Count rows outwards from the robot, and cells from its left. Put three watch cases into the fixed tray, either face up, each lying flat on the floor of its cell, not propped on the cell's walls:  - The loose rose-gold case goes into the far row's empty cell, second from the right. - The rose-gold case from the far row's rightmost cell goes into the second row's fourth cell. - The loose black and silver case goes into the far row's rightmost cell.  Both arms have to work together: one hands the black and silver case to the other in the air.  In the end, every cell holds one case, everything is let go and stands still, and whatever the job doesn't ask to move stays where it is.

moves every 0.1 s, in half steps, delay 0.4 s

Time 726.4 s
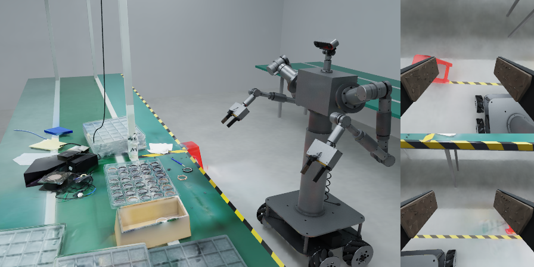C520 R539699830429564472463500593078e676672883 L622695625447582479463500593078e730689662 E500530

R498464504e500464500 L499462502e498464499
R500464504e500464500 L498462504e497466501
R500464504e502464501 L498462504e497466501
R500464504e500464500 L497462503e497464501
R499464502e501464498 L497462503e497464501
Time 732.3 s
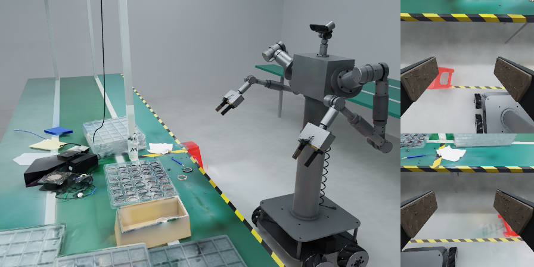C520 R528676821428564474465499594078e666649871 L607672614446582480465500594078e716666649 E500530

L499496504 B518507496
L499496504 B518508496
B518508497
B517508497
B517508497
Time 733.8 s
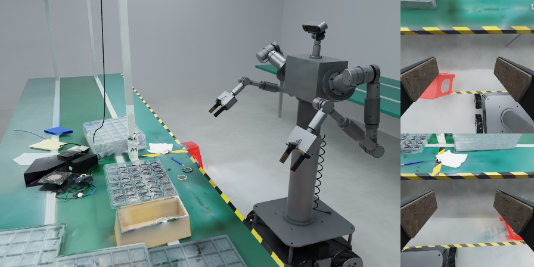C520 R517676812428564475467499594078e656649858 L590672603446582481467500594078e699666635 E500530

B517508497
B517508497
B517507497
B517507496
B517507496
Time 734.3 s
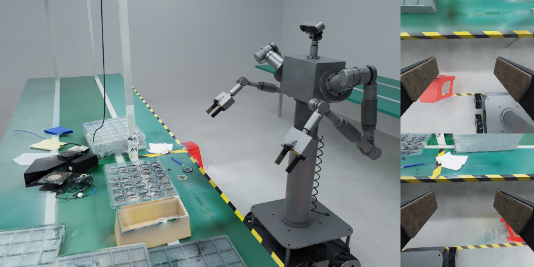C520 R512676808427564476468499595078e652649854 L584672600446582482468500595078e694666631 E500530

B517508497
B517508497
B517508497
B517508496
B517508496
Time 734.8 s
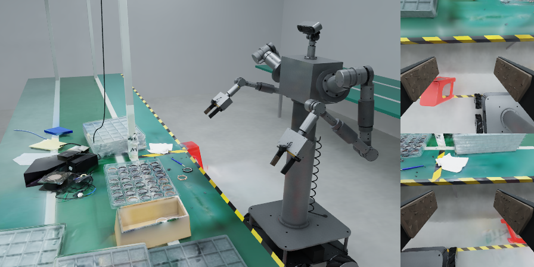C520 R508676806427564477469499595078e648649850 L578672596445582482469500595078e688666626 E500530

B517508497
B518508497
B518507497
B518507497
B517507496
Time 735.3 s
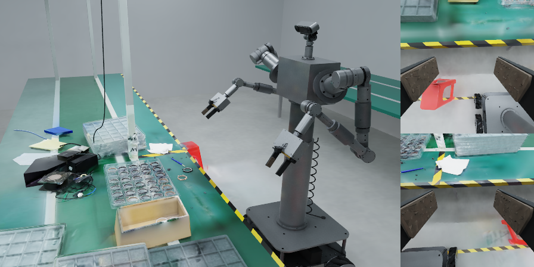C520 R504676803427564477470499595078e645649846 L572672593445582482470500595078e683666622 E500530

B517508496
B517508496
B517508497
B517508497
B517508497
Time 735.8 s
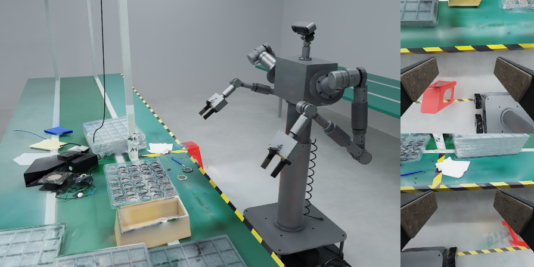C520 R500676800427564478470499596078e641649842 L566672589445582483470500596078e677666617 E500530

B517508497
B517508497
B517507497
B517507496
B517507496
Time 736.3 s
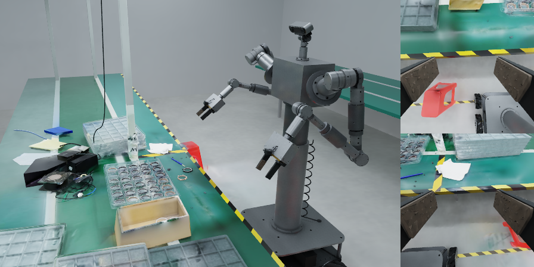C520 R496676797427564478471499596078e637649838 L561672586445582483471500596078e672666613 E500530

B517508496
B517508497
B518508497
B518508497
B518508497
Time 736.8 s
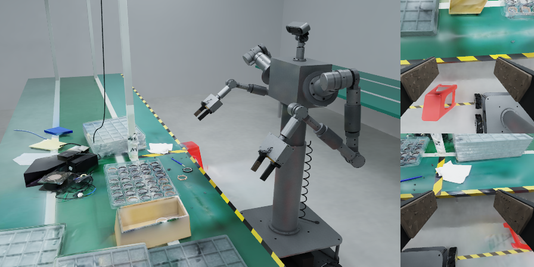C520 R492676794426564479472499596078e633649834 L555672582445582484472500596078e666666609 E500530

B517508496
B517508496
B517507496
B517507497
B517507497
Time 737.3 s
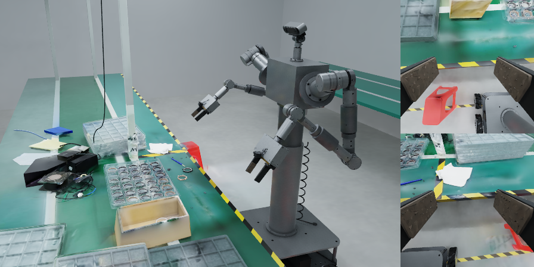C520 R488676791426564479473499596078e629649830 L549672579445582484473500596078e660666604 E500530

B517508497
B517508497
B517508496
B517508496
B517508496
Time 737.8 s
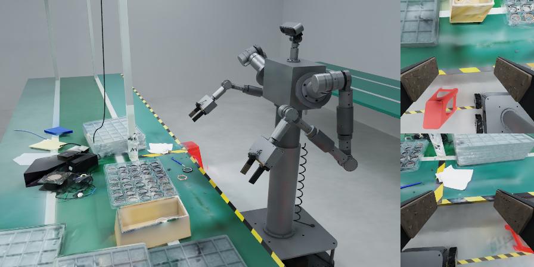C520 R483676788426564480473499596078e625649826 L543672576445582485473500596078e654666600 E500530

B517508497
B517508497
B517508497
B518508497
B518507497
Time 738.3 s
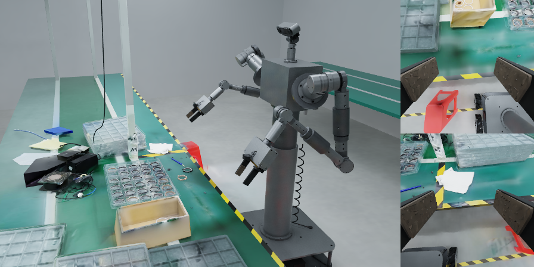C520 R479676785426564481474499597078e621649822 L537672573445582485474500597078e649666596 E500530

B518507496
B517507496
B517508497
B517508497
B517508497
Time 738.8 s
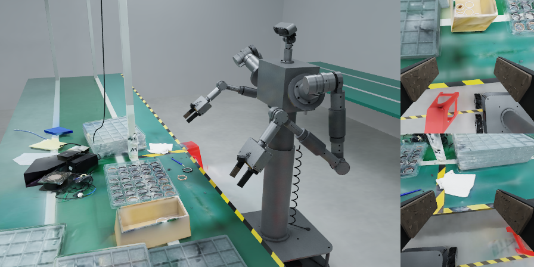C520 R475676783426564481475499597078e617649818 L531672569444582485475500597078e643666592 E500530

B517508496
B517508496
B517508497
B517508497
B517508497
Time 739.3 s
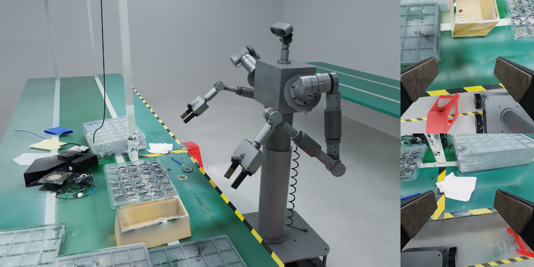C520 R471676780426564482476499597078e613649814 L525672566444582486476500597078e637666588 E500530

B517508496
B517508496
B517507497
B517507497
B517507497
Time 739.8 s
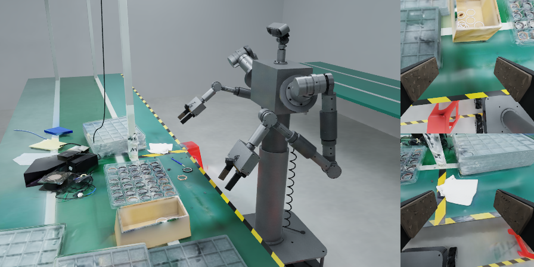C520 R466676777425564482477499597078e609649810 L519672563444582486477500597078e631666584 E500530

B517508497
B517508496
B518508496
B518508496
B518508497
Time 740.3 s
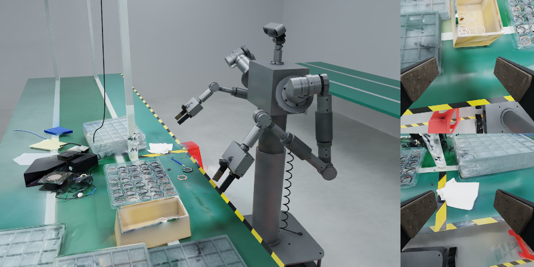C520 R462676775425564483477499597078e605649807 L513672560444582487477500597078e625666580 E500530

B517508497
B517508497
B517508497
B517508497
B517508496
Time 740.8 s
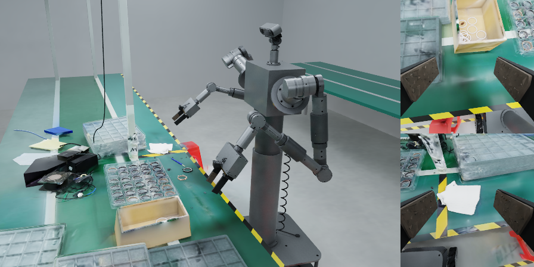C520 R458676772425564484478499598078e601649803 L507672557444582487478500598078e619666576 E500530

B517507496
B517507497
B517507497
B517508497
B517508496
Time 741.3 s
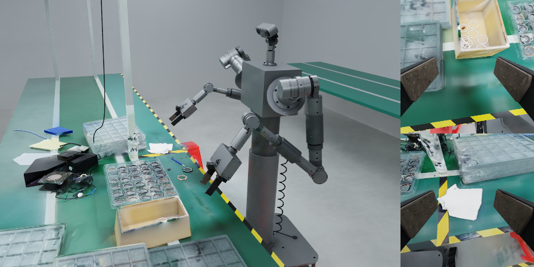C520 R453676769425564484479499598078e597649799 L501672554444582488479500598078e613666572 E500530

B517508496
B517508497
B517508497
B517508497
B517508497
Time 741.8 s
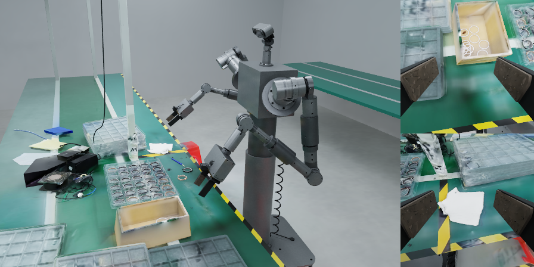C520 R449676767425564485480499598078e593649795 L494672551444582488480500598078e607666568 E500530

B517508496
B517507496
B517507497
B517507497
B517508497
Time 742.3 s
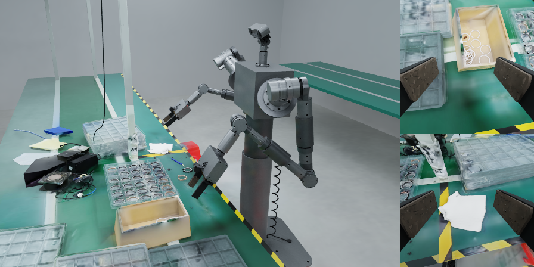C520 R444676764425564485481499598078e589649792 L488672548444582489481500598078e601666565 E500530

B517508496
B517508496
B517508497
B517508497
B517508497
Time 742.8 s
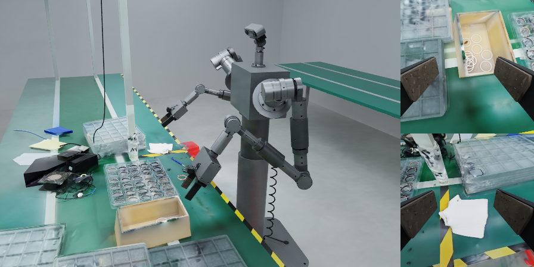C520 R440676762425564486481499598078e584649788 L482672546444582489481500598078e595666561 E500530

B517508497
B517508496
B517508496
B517508496
B517507497
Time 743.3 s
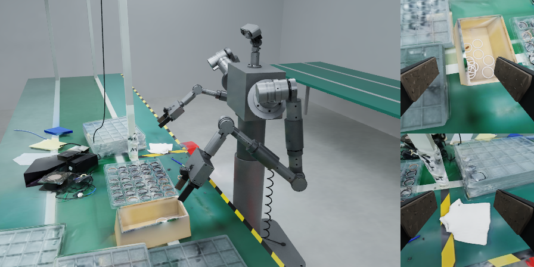C520 R436676760425564487482499598078e580649784 L476672543443582490482500598078e589666557 E500530

B513506498
B508504499
hold
hold
hold
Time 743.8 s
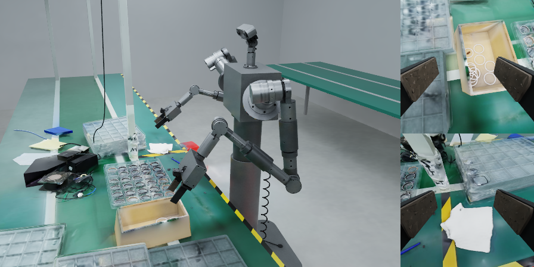C520 R431676757424564487483499599078e576649781 L470672540443582490483500599078e584666554 E500530

hold
E425610
E425610
E468567
E497517
hold
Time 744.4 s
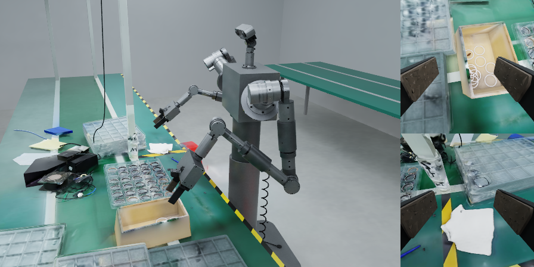C520 R430676757424564487483499599078e575649780 L468672539443582490483500599078e582666553 E499532

hold
R507504483500500498460
R514508469502498494460
R526514442503498488460
R534516421505498482460
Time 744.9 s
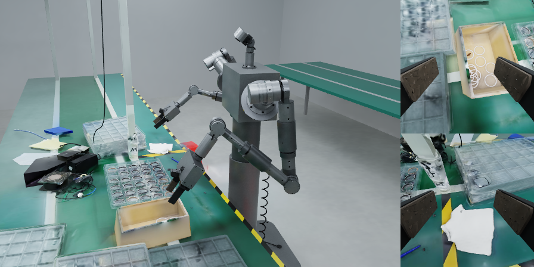C520 R430676757424564487483499599078e575649779 L468672539443582490483500599078e582666553 E485552

R543514401504496476471
R546514392506494471492
R546510388506494469500
R544508390506494467500
R546508386507494465500e395544442
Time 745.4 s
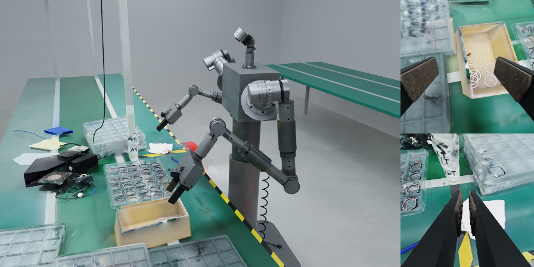C520 R437680744433573489482498598004e572653769 L468672539443582490483500599078e582666553 E485552

R546506386508494467500e386540454
R542506392510492469500
R546508390508492467500
R547510386506494467500e413502436
R525504432503496482500e429510487 Le502498500
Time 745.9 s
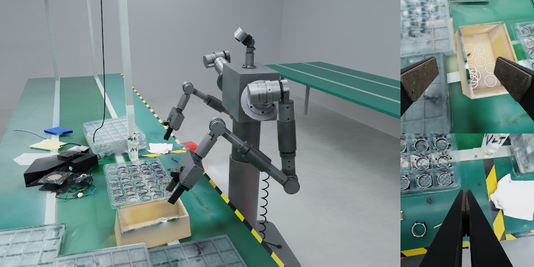C520 R450684715459591492477498597000e553663749 L468672540443582490483500599078e582666553 E485552

R521506438505494484500
R519508456505498488500e459500485 Le502498500
R529514434503496486500e458498481
R519514454503498490500e463500493 Le500500502
R527516434503496486500
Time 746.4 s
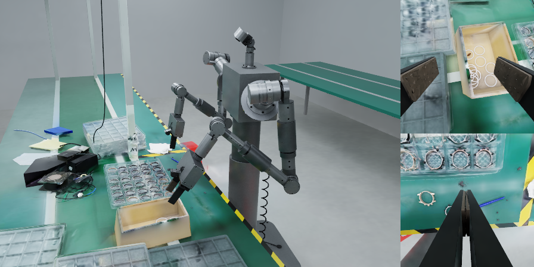C520 R461687691484599496471499596000e532666735 L468672539443582490483500599078e582666553 E485552

R536544417503498486500
R526530442500498494500e482500497 Le502498500
R524538448500498496500e475506512
R517562457
R514574473
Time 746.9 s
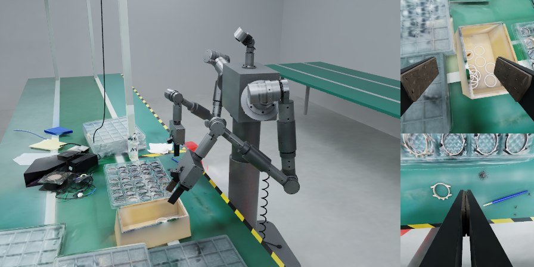C520 R467693675497600500470500595000e524665730 L468672539443582490483500599078e582666553 E485552

R505556492e482512531
R502536500e467512537
R496516504
hold
hold
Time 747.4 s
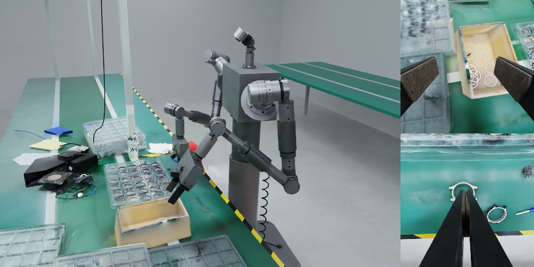C520 R473707664500600499469501595000e523666730 L468672539443582490483500599078e582666553 E485552

hold
R506508494
R509516487502500502500
R505518492e481504513
R502518498e474506522
R498514502
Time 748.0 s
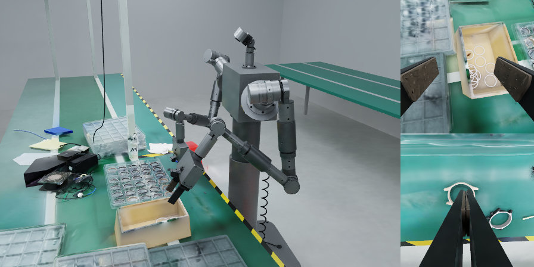C520 R473711664500600499468501595000e520667735 L468672539443582490483500599078e582666553 E485552

R498510502
R500506500
R500504500e479502514
R500502500500500500522e477502514
R496500502500500500522
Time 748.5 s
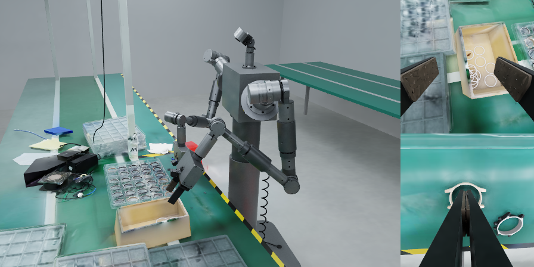C520 R474715663499600500468500595000e517668737 L468672539443582490483500599078e582666553 E485552

R498498500500500500510
R500498500500500500508
R500500500500500500508
R500500500500500500508
R500500500500500500508 L501504518500500498480
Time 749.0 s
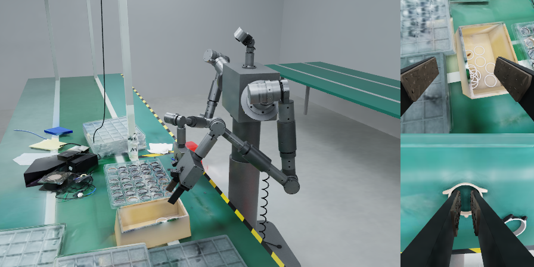C520 R474716663499600500468500595012e514668739 L468672539443582490483500599078e582666553 E485552

R500500500500500500508 L503508534500500496480
R500482500500500500508 L505512564502500494493
R500466500500500500508e476498502 L507514588501502492500
R490440499500500500508e461494493 L508516610503502488500
R476420502500500502508 L511516622503502486500
R434430501500500502508 L509514624501502486500e448508526
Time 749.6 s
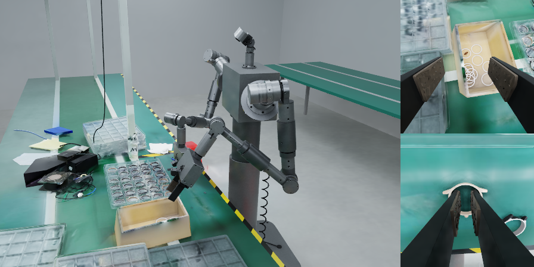C520 R474716663500600501468499595013e513668738 L469673545445583490483500599060e581667555 E485552

R396446498500500500508 L507512626503502484500e435508521
R376458499500502500508 L507510624503504482500
R372468500498500500508 L507508626503502482500
R368478502500500500508 L508508628503502482500e425498548
R368484500500502502508 L510506628503502482500e423494540
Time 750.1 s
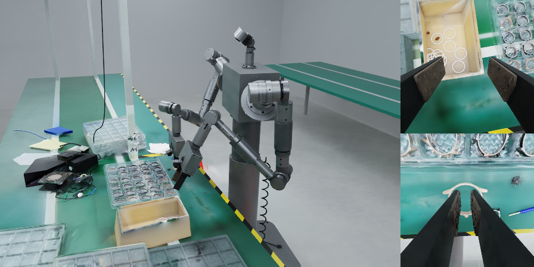C520 R465700663499600500469499595013e502665734 L472678575456589493484500599059e572669566 E485552

R424490500500502502508e450472496 L503500572501504490500e449496514
R482494499500500500508e486492501 L499496518e473500484
R446498500500500500508 L504504552499500492500
R444498500500500500508e468478496 L504506552499500492500e465494513
R480496502500500500508e488492499 L500498520e468498480
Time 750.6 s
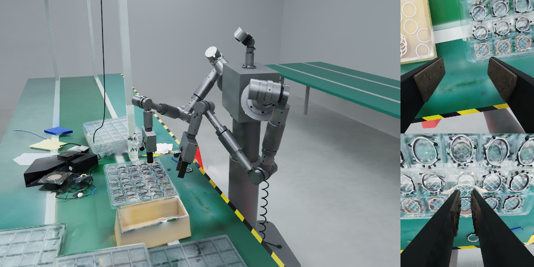C520 R432694663499600500469499595013e481656730 L474681606471596495485500599059e554669577 E485552

R446498500500500500508 L502504550501500492500
R444498500500500500508e469476494 L504504552501502492500e465492515
R476492500498502502508e488490499 L502496522e467496484
R446502500500500500508 L502504548500500494500
R446504502500500500508e469472492 L502504552499500492500e465490517
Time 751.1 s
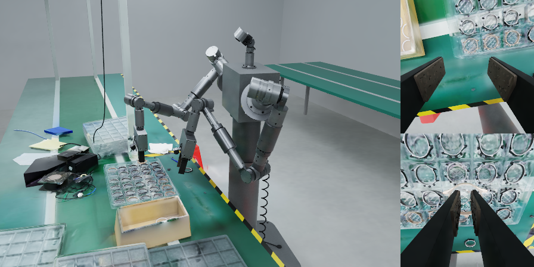C520 R422694663499600500469499595013e474652729 L475682615477597496485501599059e546668577 E485552

R476494500500502502508e488488497 L502498524e467494488
R500498498500500500508e500498498 L498498498e476498472
R444500500500500500508 L504504552502502494500
R446502500500500500508e469468492 L504504552502500494500e469488518
R478494502500500500508e488486497 L502498524e467492490
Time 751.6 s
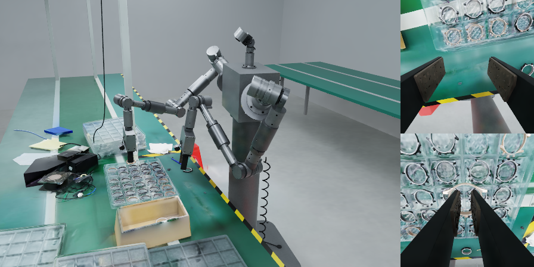C520 R410694663499600500470499595013e467646728 L476683628482598497486500599059e538666581 E485552

R450508500500500500508 L502506550499502492500
R450508500500500500508e473468492 L502506552501502492500e469484520
R484500501500500500508e492488497 L502498520e469490488
R500498498500500500508e500498500 Le472494476
R450508500500500500508 L504506552500502494500
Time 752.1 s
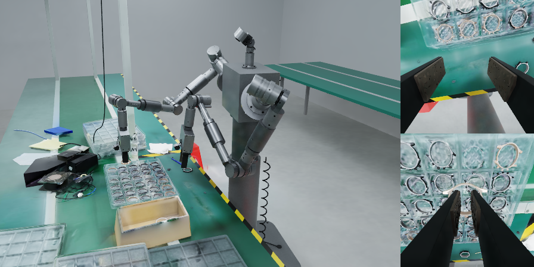C520 R402695663499600500470499595013e463641726 L477684635487599497486501599059e530664580 E485552

R450508502500500500508e473462490 L502506552500502494500e469482520
R478494502500502500508e490484497 L502498524e467486492
R500498498500500500508e500498498 L496498498e472492478
R482522501500500500508 L504510552502500494500
R482522501500500500508e494488494 L504510552e473480520
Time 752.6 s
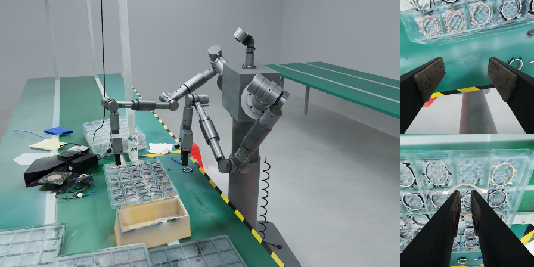C520 R392697663499600500470499595013e458635724 L478686645492600498487501599059e523661583 E485552

R494502498500500500508e498496498 L501500518e467484490
R482522499500500500508 L502508552500500494500
R482522499500500500508e492484495 L502510552e472476522
R494504500500500500508e498494498 L504498524e467482494
R498510500500500500508 L502514550500502498500
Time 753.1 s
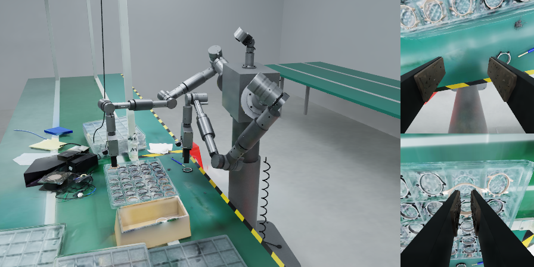C520 R389700664499600501471499596013e456632723 L479687654495600499487500599059e516657585 E485552

R500512500500500500508e502500500 L504516550e475476520
R500504502500500500508e502502500 L504502522e471480494
R500512500500500500508 L500516550500500498500
R500512500500500500508e502500498 L502516550e478472524
R500504500500500500508e502500500 L506502522e472478498
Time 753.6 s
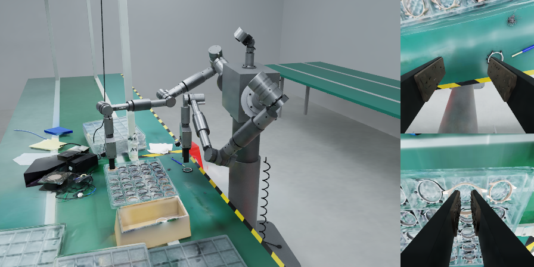C520 R386703663499600500470499596013e455630722 L479690665499600499487501599059e509652589 E485552

R500498500500500500508 L501528540
R500498500500500500508e500500500 L501528538e483478515
R500500500500500500508e500500500 L501506512e474478496
R500500500500500500508e500500500 L496498498e473480486
R500498500500500500508 L501530538
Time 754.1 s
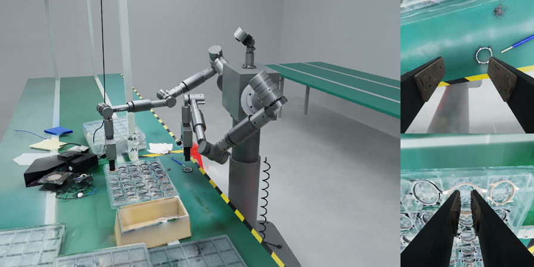C520 R386705663499600500471499596013e455630722 L479694674500600499487501599059e503646592 E485552

R500498500500500500508 L501560546
R500500500500500500508 L506566532
R500500500500500500508 L505550512e488488499
R500500500500500500508 L502536502e477482490
R500498500500500500508 L496516498
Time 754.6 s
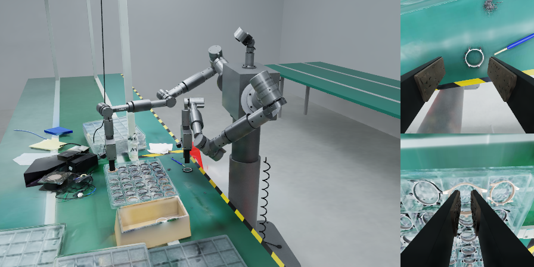C520 R386705663499600500471499596013e455630722 L480701682500600499487501599059e499641595 E485552

R500498500500500500508
R500500500500500500508
R500500500500500500508
R500502500500500500508
R500504500500500500508
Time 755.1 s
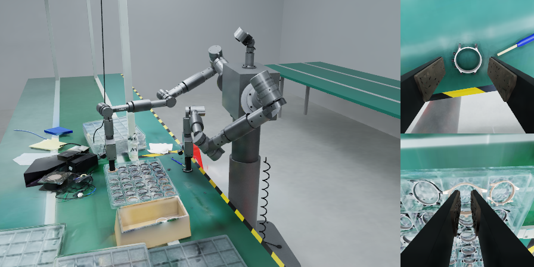C520 R386705663499600500471499596013e455630722 L481711684500600499487501599059e498640596 E485552

R500506500500500500508
R500506498500500498508
R500506498500500498508
R500504498500500500508
R500504500500500500508
R500506500500498500508
R500506500500500500508
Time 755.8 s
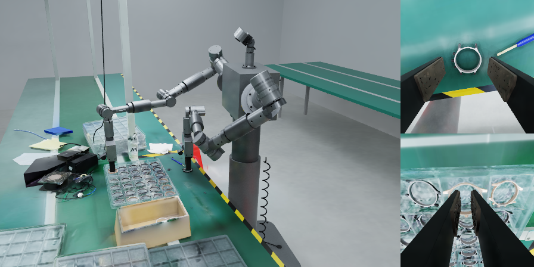C520 R386707664500600501471499596013e455630722 L481711684500600499487501599059e498640596 E485552

R500506500500500500508
R500504500500500500508
R500504500500500500508
R500506500500500500508
R500506500500500500508
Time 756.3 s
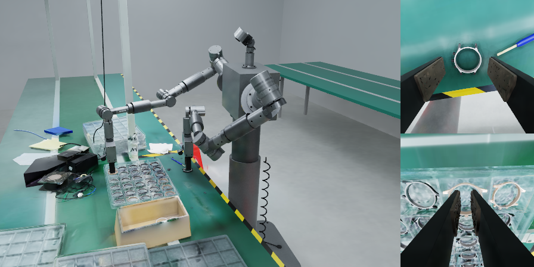C520 R386708664500600501470499595013e455629722 L481711684500600499487501599059e498640596 E485552

R500506500500500500508
R500506500500500500508
R500506500500500500508e510502493
R500506500500500500508e510502493
R502508498498500500508
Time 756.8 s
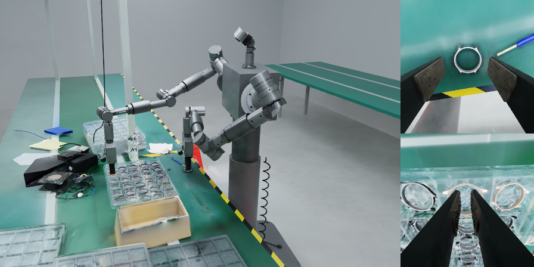C520 R386710664500600500471499596013e455629721 L481711684500600499487501599059e498640596 E485552

R502506500500500500508
R502508502500500500508
R500506500500500500508
R500504500500500500508
R500500500500500500508
